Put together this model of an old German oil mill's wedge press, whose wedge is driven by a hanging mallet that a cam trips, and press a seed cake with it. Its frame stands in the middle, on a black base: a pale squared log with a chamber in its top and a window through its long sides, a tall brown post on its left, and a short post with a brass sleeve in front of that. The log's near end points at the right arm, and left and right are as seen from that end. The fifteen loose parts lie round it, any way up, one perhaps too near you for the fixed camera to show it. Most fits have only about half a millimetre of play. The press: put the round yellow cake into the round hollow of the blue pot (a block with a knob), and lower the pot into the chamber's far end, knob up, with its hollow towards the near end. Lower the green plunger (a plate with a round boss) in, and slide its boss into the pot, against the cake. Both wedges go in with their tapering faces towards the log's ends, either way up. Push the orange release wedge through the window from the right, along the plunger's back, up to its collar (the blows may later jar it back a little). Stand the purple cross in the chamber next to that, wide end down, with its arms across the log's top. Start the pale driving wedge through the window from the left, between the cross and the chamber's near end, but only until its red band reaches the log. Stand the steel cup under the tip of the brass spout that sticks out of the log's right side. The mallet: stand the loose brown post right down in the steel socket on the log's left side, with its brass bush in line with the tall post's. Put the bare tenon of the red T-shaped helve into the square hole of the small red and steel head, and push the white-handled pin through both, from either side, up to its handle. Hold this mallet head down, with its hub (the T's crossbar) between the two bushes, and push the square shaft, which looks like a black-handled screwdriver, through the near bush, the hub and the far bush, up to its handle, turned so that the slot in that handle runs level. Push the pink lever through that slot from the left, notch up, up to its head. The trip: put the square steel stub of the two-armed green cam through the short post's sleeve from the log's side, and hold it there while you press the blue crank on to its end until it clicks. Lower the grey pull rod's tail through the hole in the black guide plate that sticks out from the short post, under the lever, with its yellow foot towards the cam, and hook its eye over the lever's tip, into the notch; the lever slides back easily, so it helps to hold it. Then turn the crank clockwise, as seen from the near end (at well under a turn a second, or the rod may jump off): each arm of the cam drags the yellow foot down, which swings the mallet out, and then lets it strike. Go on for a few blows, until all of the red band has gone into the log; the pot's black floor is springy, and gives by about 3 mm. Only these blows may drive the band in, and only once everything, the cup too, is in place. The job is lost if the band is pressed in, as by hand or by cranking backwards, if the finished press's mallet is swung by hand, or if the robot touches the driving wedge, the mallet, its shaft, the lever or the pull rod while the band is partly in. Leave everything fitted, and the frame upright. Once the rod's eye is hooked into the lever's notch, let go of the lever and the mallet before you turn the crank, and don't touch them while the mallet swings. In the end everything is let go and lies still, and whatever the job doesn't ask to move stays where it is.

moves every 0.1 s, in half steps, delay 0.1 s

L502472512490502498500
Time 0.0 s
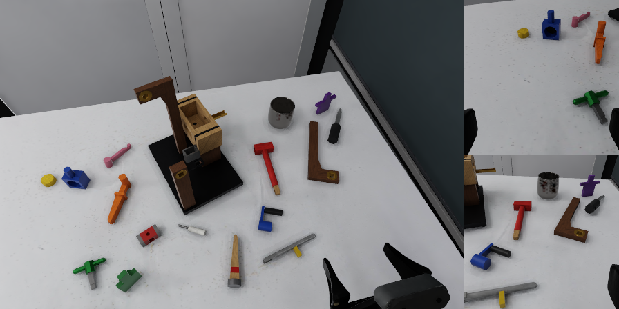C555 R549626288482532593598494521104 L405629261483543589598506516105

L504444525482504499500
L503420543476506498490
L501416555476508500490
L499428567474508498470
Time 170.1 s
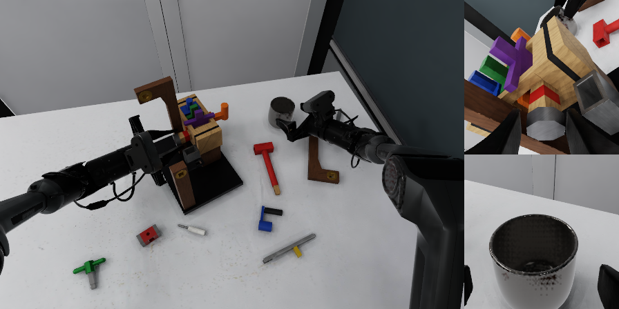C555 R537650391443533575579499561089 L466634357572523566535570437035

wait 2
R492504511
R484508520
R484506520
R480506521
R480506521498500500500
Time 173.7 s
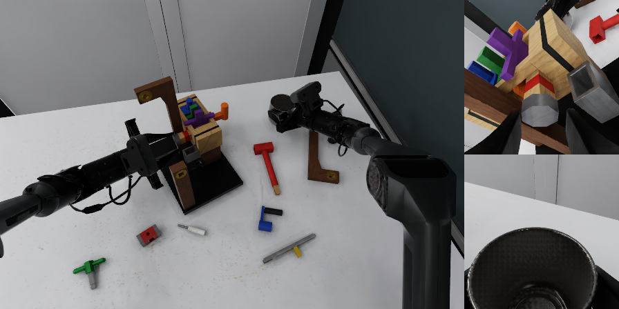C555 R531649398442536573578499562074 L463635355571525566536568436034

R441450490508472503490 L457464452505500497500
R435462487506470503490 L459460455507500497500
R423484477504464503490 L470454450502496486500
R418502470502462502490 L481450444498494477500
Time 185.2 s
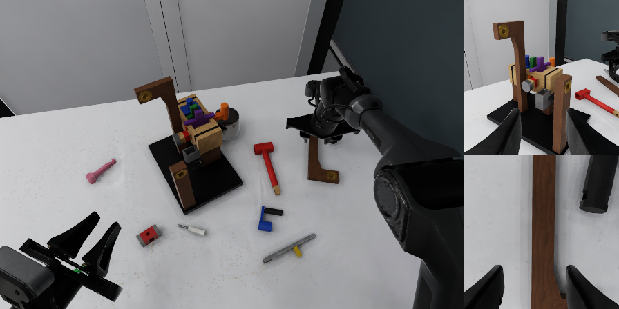C555 R552649364509596525599495484043 L448609295539506592592497461034

R508526491489504506500
R510524491491504505500
R510522491491502505500
R507520493491502505500
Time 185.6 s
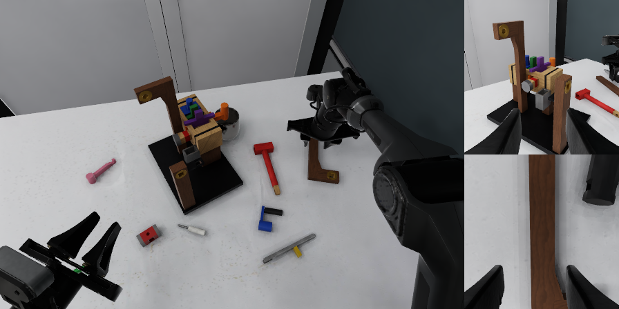C555 R553652364506598521598497482043 L448609295539506592592497461034

R507514493493502503500
R505510495
R505506495
R505506495
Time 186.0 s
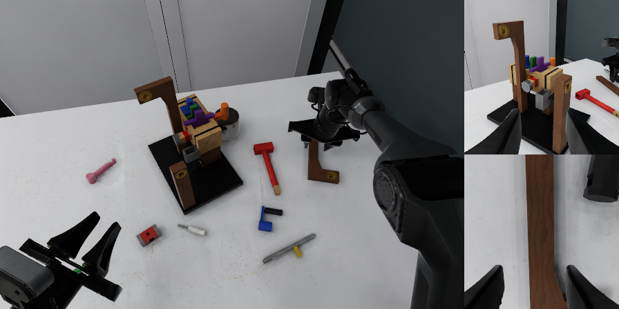C555 R553654363505598519598499481043 L448609295539506592592497461034

R505506495
R505506495
R505506495
R503504496
R503504496
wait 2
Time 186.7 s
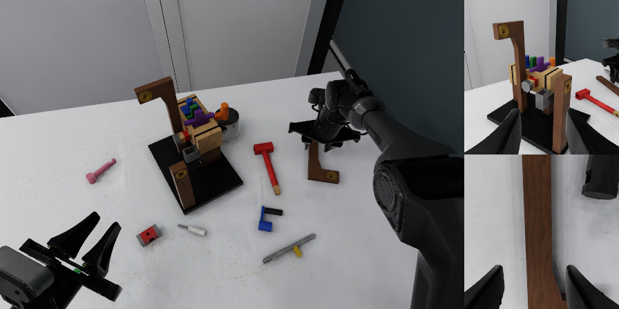C555 R553655363505598518598499481043 L448609295539506592592497461034

hold
R502514502
R503528505500498498500
R503524505
R505526509
R504522511
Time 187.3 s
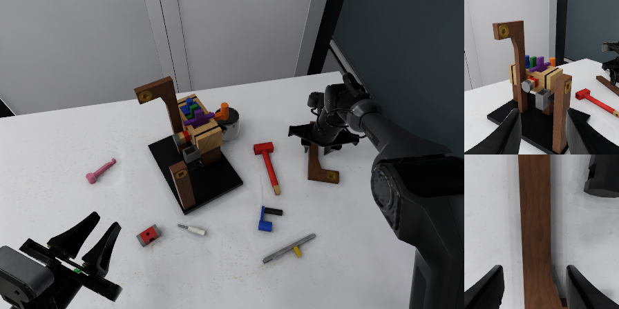C555 R554658362505599516598498481043 L448609295539506592592497461034

R504524511
R505518509
R505516509
R505514509
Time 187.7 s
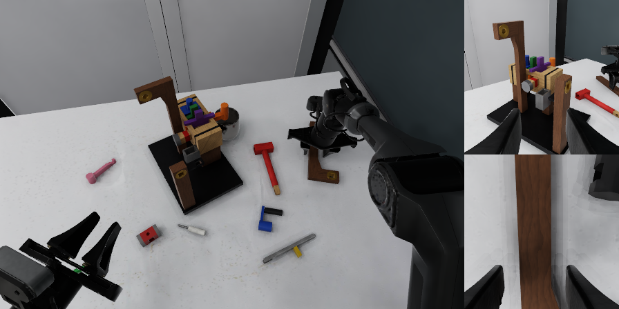C555 R554661363505599516598498482043 L448609295539506592592497461034

R503512509
R503512509
R503514509
R501512508
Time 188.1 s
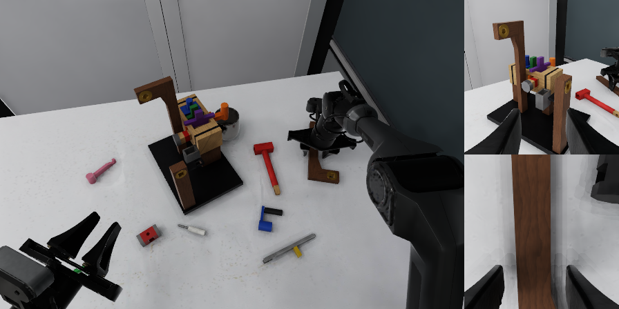C555 R554663363505598517598498482043 L448609295539506592592497461034

R501508506
R501502506
R501500506
R501500506
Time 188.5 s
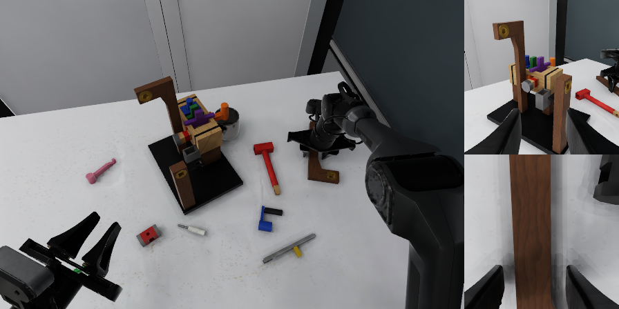C555 R554665364505598517598498482043 L448609295539506592592497461034

R501500506
R501500504
hold
hold
hold
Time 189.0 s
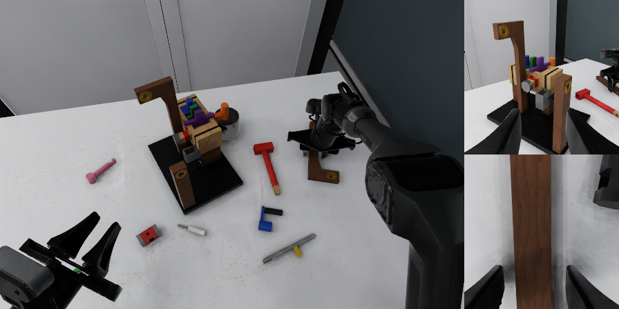C555 R554665364505598518598498482043 L448609295539506592592497461034

hold
R498500500500500500460
R498500500500500500460
R500500500500500500472
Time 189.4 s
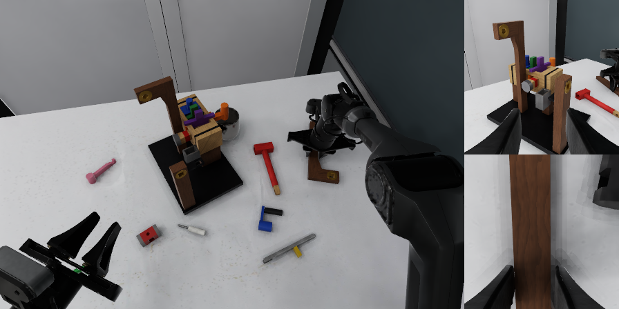C555 R555665364505598518598498482026 L448609295539506592592497461034

R500500500500500500477
R500500500500500500477
R500500502500500500477
R497454495500504502490 L517472521502494488500
R496408489499508506490 L534442540504488478500
R487394469498520514490 L551424549503484468500
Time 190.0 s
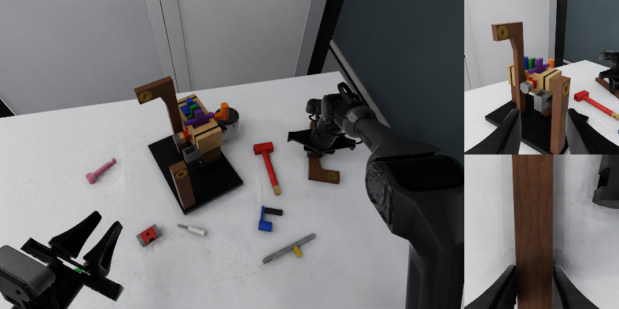C555 R554663364505598517598498482024 L449607296538504592592495462034

R477394454498532522490 L557428546498482465500
R471420444497540528490 L566446531488486463500
R470442436493542529490 L574460521482490464500
R478464452494532523490 L557478512484494475500
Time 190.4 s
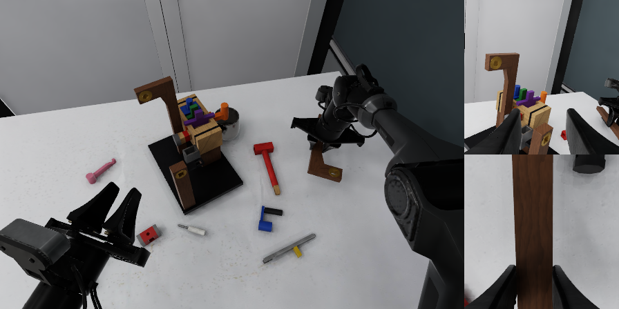C555 R551649357499599516594507467024 L459594302531497595592475470034

R478468452494532521490 L560488502482496477500
R476466449494534523490 L570492496478500474500
R479470458497530520490 L564494495481500479500
R479470458496530522490 L566500491477502480500
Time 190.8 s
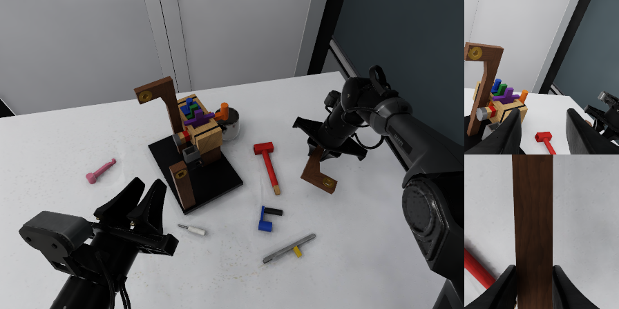C555 R548645349491599513586514451024 L469591302529502596587458475034

R477470456494532521490 L576502484475504480500
R480472462495530519490 L571502486479506482500
R477472458494534521490 L572508508480506484500
R472472449494538525490 L574512533482506487500
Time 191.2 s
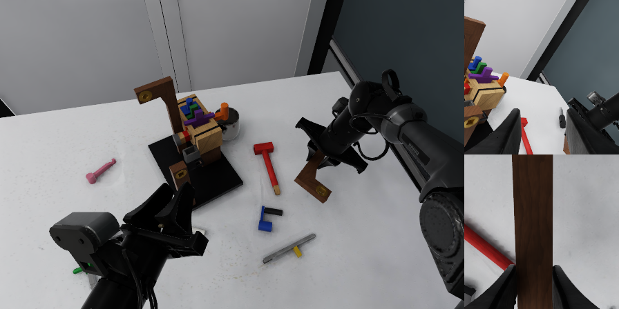C555 R545642343484598512576520438024 L479590300531510595581445479034

R476476459495530519490 L560510530487504492500
R472474461494532521490 L535508518493504495500
R469470458494536523490 L512506510
R460466451493542529490 L507502507
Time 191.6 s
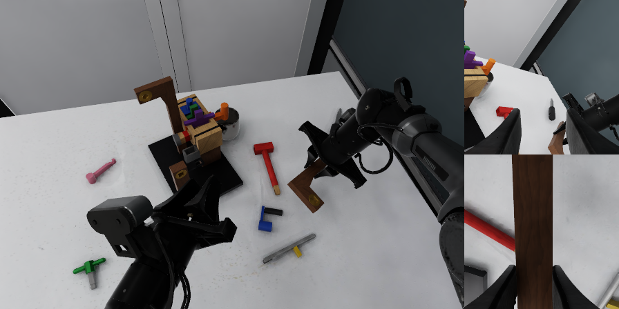C555 R542639335477597511562523425024 L487592302533514593578441481034

R453462452493546531490 L507502507
R448460457491546531490 L507502507
R446458460491544531490 L505502505
R435452463490542533490 L504498503
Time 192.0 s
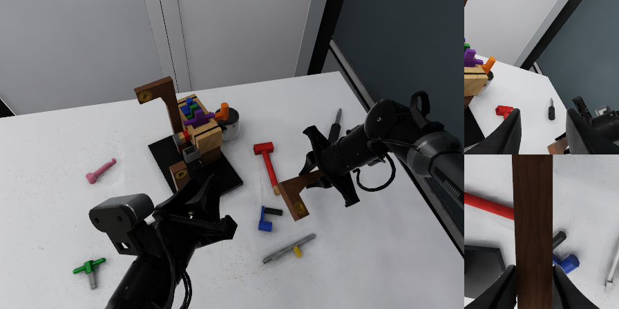C555 R536634327466593513538526412024 L488592303533515593578440482034

R427448465490540535490
R421440474490536535490
R418436482490532533490
R423440485491526529490
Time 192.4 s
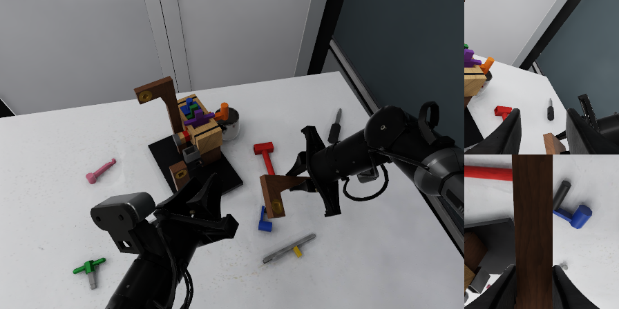C555 R526627322455588517515526405024 L488592303534514593578440481034

R423436485491522529490
R423430489493518529490
R423428489493516527490
R437440489494512523490
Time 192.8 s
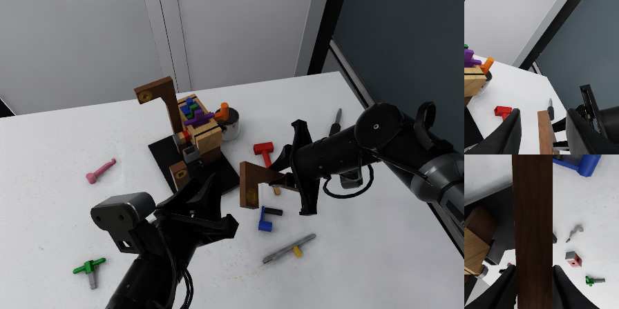C555 R515619321447582520499523403024 L488592303534514593578440481034

R445446487494510521490
R452452484495508519490
R454452484495506517490
R458456485495504517490
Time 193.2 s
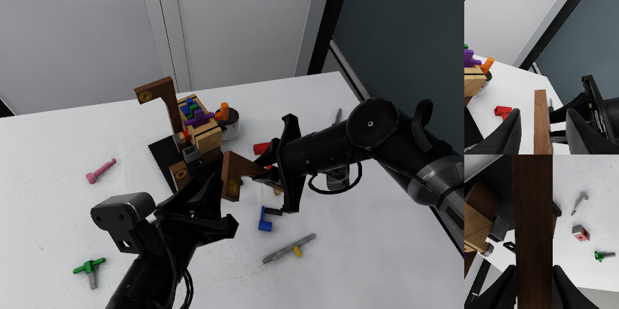C555 R508613320442578522491520402024 L488592303534514593578440481034

R464460488495504515490
R470464487496502513490
R472466487496502511490
R474468487496502511490
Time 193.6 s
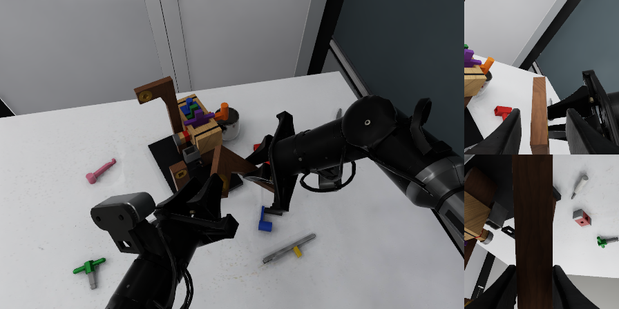C555 R504610319439576522487518402024 L488592303534514593578440481034

R474468487496500511490
R473468489498500512490
R477470490498500510490
R483474491499500508490
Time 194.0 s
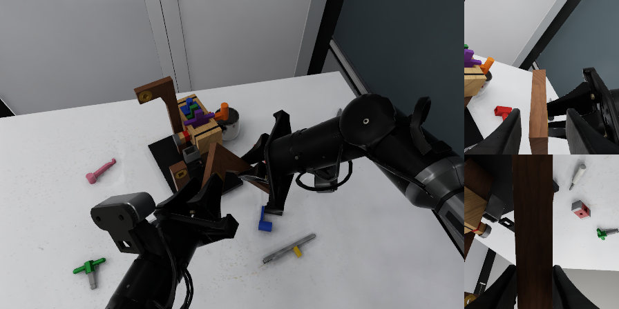C555 R502608319437575521486516402024 L488592303534514593578440481034

R485478491499500506490
R487478492499498506490
R489480492499498506490
R489480492499498506490
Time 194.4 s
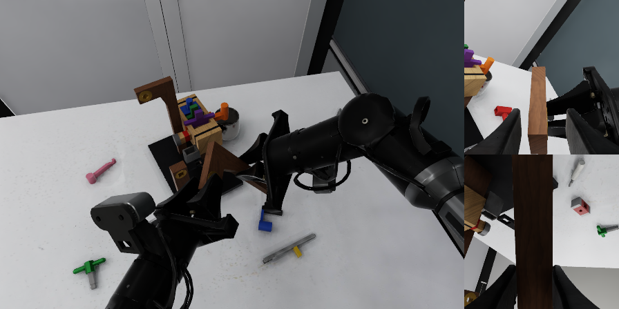C555 R501607318436574521485516402024 L488592303534514593578440481034

R491484494
R494490497
R496494497
hold
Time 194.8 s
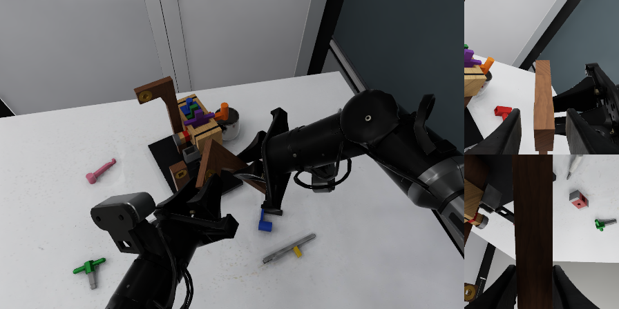C555 R500605318435573520486515402024 L488592303534514593578440481034

hold
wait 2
L504500511
L507500521
L510500526
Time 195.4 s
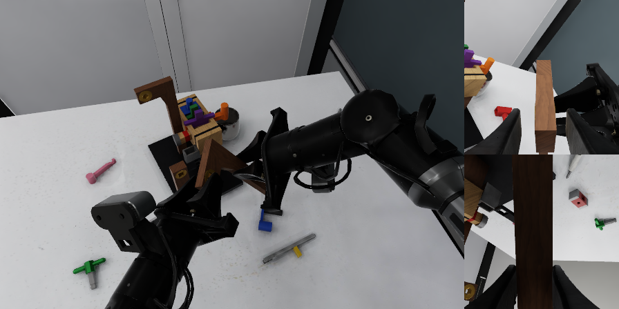C555 R500605317434573520486515402024 L488592304534514593578440481034

L510498526
L509498520
L507500517
L508500515
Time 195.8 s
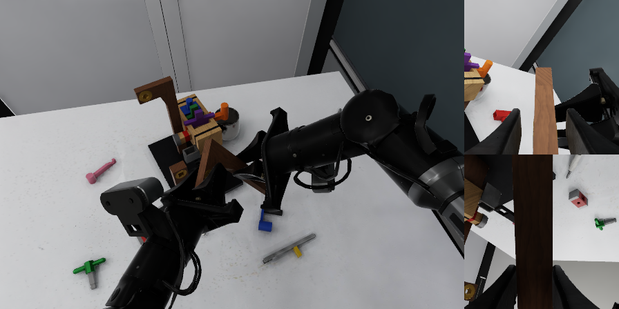C555 R500605317434573520486515402024 L490592308534515593578440481034

L506500511
L506500511
L506500513
L504500513
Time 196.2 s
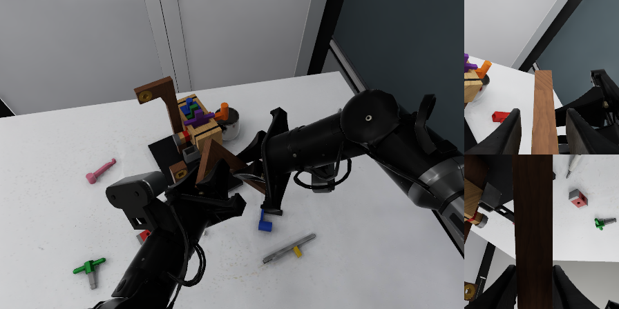C555 R500605317434573520486515402024 L491592310534515593578440481034

L503500507
hold
hold
hold
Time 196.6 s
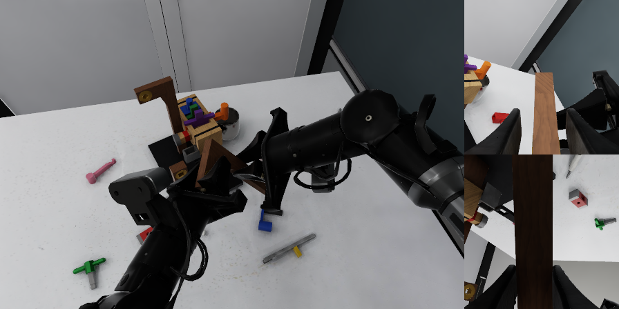C555 R500605317434573520486515402024 L491593311534515593578440481034

L502498500500500500466
L502498500500500500466
L500498500500500500481
L500500500500500500488
